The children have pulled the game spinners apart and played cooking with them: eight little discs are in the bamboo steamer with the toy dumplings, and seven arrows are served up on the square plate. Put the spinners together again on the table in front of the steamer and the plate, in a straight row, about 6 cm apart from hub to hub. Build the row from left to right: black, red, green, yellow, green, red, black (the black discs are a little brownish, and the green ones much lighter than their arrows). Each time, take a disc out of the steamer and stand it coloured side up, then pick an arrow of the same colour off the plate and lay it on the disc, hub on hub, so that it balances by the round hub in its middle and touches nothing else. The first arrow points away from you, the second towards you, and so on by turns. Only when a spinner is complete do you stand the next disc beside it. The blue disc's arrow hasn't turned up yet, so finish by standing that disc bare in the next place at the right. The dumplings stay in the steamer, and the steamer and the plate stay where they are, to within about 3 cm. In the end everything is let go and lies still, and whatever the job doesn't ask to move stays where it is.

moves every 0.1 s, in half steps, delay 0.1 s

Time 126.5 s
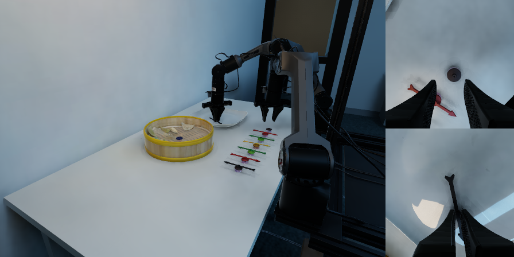C522 R529597508499600500594501534008 L579585480500599515600499508034

R509428495500484500495 L330458428498490504500
R525436488503456498495 L318480423502488503500
R538452482505432497506 L319490425505486501500
R552472474506406494500 L321494428510486501500
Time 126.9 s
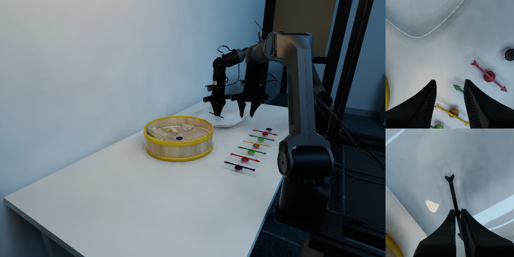C522 R531589507499600502585500552008 L546578467496599514599502515034

R561486469505394493500 L324496429510484501500
R561490469505386493500 L324496429512484500500
R557492471506384494500 L326494428512484500500
R554490473504384495500 L331500429512484500500
